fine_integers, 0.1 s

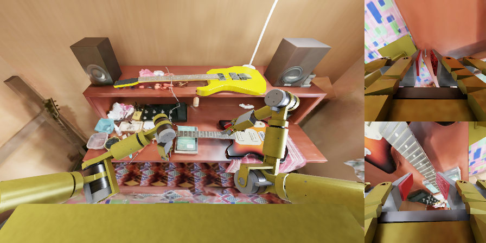R 528 -262 147, 29 41 -86, -82 57 0, 48. L 408 90 20, 0 0 -100, 92 -40 0, 18. Base. Head 0 49. Camera 62 0 754, 66 0 -75, 0 -100 0
52845,-26241,14674,-12350,23507,3286,4791,40757,8989,1995,-26266,-17225,-43,1810,0,0,0,1,8500

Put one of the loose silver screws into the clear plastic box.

52845,-26234,14676,-12323,23520,3299,4802,40771,8949,1839,-26273,-17208,-48,1819,-21,-10,0,0,8486
